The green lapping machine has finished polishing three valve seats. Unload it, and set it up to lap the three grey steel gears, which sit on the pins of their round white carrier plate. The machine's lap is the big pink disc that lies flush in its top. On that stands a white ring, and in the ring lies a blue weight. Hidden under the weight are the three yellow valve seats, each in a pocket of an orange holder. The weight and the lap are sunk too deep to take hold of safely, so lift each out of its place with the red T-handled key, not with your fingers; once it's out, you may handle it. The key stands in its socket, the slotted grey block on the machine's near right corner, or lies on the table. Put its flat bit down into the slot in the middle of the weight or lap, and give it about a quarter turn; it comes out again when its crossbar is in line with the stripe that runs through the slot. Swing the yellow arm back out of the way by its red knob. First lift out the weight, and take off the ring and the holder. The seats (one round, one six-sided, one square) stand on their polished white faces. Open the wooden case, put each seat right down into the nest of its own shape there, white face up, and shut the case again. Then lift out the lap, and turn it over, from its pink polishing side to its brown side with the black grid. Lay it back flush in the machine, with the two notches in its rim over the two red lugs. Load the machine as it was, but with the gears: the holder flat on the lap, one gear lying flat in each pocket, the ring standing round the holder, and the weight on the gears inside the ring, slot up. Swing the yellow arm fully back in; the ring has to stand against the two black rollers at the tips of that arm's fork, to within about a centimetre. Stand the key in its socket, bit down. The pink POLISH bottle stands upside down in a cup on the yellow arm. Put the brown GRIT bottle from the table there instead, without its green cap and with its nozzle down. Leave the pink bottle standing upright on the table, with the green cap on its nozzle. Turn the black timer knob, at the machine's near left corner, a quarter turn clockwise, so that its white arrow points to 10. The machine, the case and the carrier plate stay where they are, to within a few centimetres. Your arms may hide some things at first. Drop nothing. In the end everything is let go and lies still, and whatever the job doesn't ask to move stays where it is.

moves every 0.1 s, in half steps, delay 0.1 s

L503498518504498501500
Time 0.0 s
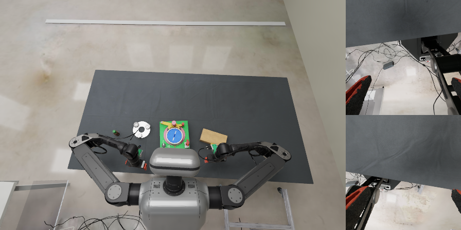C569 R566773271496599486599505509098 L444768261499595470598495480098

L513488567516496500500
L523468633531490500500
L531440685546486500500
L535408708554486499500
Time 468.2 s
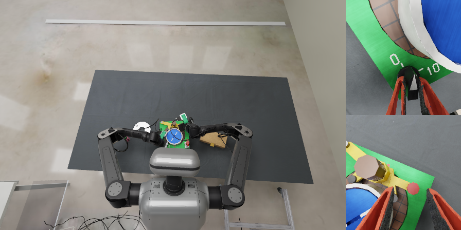C569 R517773339477583551591500542039 L483792302522598499587480454015

L501500502500534500500
L500500500498536501500
L499500502498536501500
L499500502498534501500
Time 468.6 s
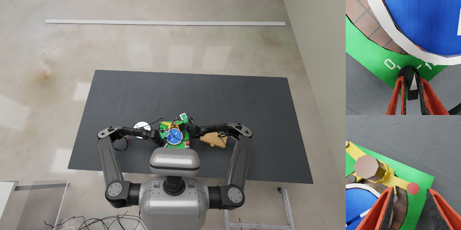C569 R517773339477583551591500542039 L483792302521597493571479433015

L499500502500532500500
L497500503501534502500
L497502503499534502500
L497500503499534502500
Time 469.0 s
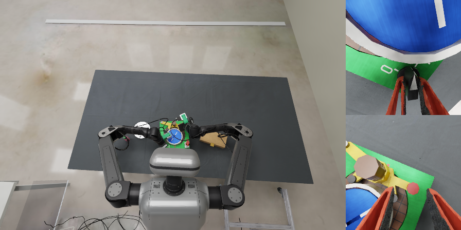C569 R517773339477583551591500542039 L483792303519597487552479417015

L497500503501534502500
L497500503501534502500
L496500501499536502500
L497500503499536502500
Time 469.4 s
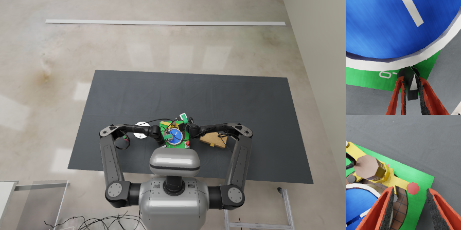C569 R517773339477583551591500542039 L483792303516597483532479408015

L497500505501534504500
L497500505501534504500
L497500503499536502500
L497500503499520502500
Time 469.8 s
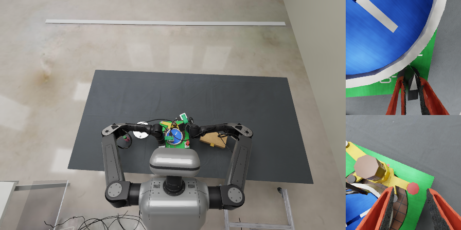C569 R517773339477583551591500542039 L483792303510597479503479402015

hold
L499500502501500502514
L499500502501500502511
L498500501501500502507
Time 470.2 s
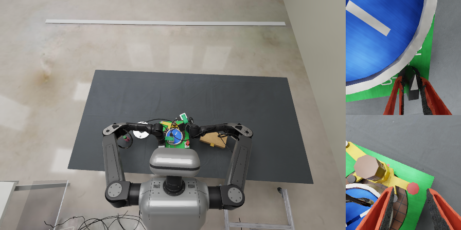C569 R517773339477583551591500542039 L482792304510597479501479402025

hold
hold
hold
L500488500
L500476500
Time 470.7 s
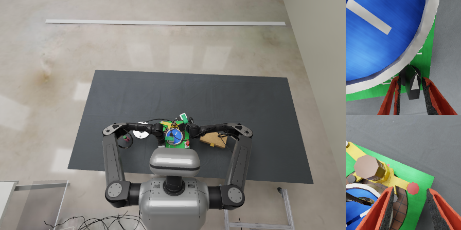C569 R517773339477583551591500542039 L482792304509597479502479402025

L499468498
L499478496
L497480497500500500524
L497476497498498501524
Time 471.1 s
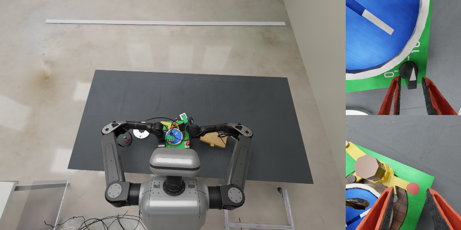C569 R517773339477583551591500542039 L483787304509598480502480402035

L498468499500500500514
L498468501
L499474498
L499486498
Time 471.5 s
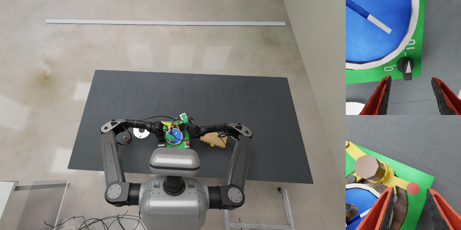C569 R517773339477583551591500542039 L483781304509598481501480402049

L499496496
L498500494
L498500494
L499500496
L499500496
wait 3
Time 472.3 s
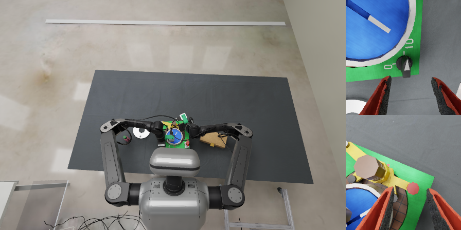C569 R517773339477583551591500542039 L483781304509598480501480402049

hold
L468480505
L405432510
L354392514501498502500
L369402514502494501500
L431452507502494499500
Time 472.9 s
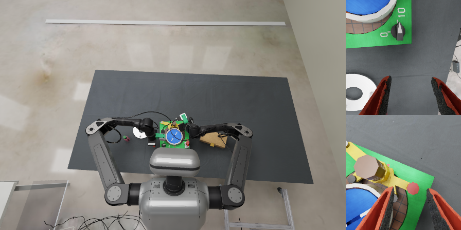C569 R517773339477583551591500541039 L466767304508597479500479402049

L480490502
hold
hold
hold
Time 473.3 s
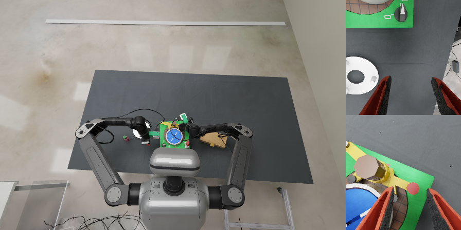C569 R517773339477583551591500541039 L460764305509597480502479402049

hold
R530480502
R592434503
R644392501502500499500
R641394506506504500500
R586434511506508500500
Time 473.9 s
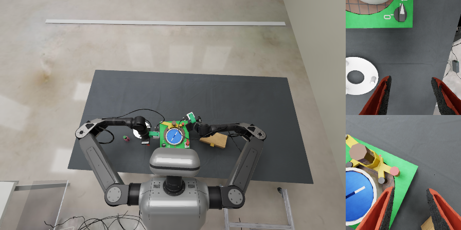C569 R536759336476583550590501543039 L460764305509597479501479402049

R536476509504506501500
R504496501
hold
hold
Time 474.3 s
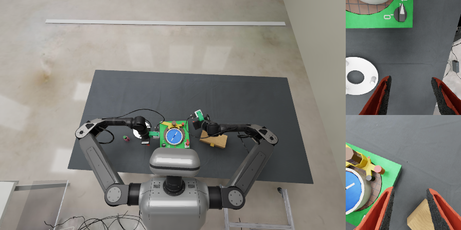C569 R540756337477583551591500541039 L460764305509597479501479402049

hold
hold
hold
hold
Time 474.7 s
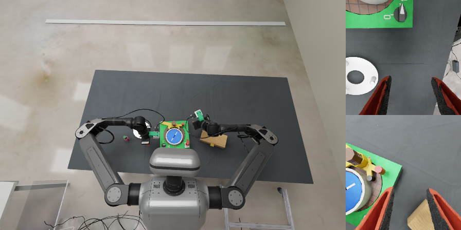C569 R540756337476582551591500541039 L460764305509597479501479402049

hold
hold
hold
hold
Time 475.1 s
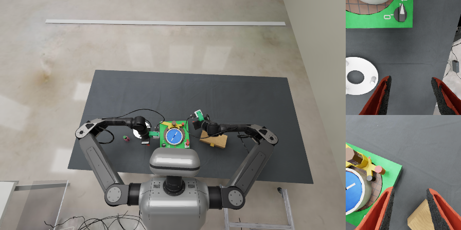C569 R540756337476582551591500542039 L460764305509597479501479402049

hold
hold
hold
hold
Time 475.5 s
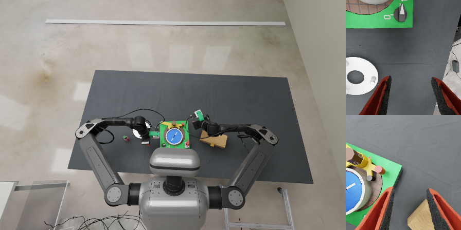C569 R540756337476582551591500542039 L460764305509597479501479402049

hold
hold
hold
hold
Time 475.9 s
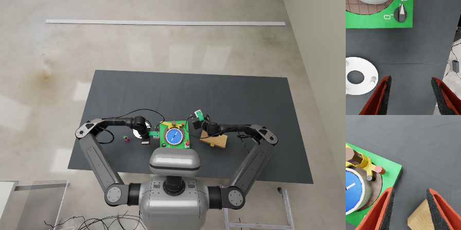C569 R540756337476582551591500542039 L460764305509597479501479402049

done
